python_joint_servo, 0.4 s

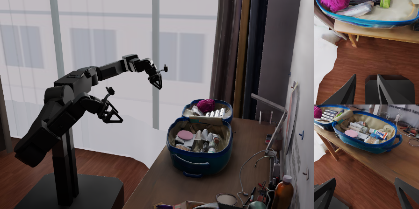R joints -11 69 -25 -122 -88 -1 73, 472 -352 269, 74 40 -54, 48 -88 1, 99. L joints 98 -59 -83 119 83 60 -82, 556 283 222, 48 0 -88, -1 -100 0, 34. Torso joints 160. Base. Camera 891 -1673 827, -17 92 -34, 98 18 0
right.servo_j([-0.190, 1.197, -0.428, -2.137, -1.543, -0.011, 1.283])
right.gripper.move(0.099)
left.servo_j([1.707, -1.023, -1.448, 2.077, 1.447, 1.039, -1.423])
left.gripper.move(0.034)
torso.move(0.160)
base.move(0.000, 0.000, 0.000)

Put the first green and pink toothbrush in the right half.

left.gripper.move(0.035)
base.move(0.019, -0.006, -0.006)
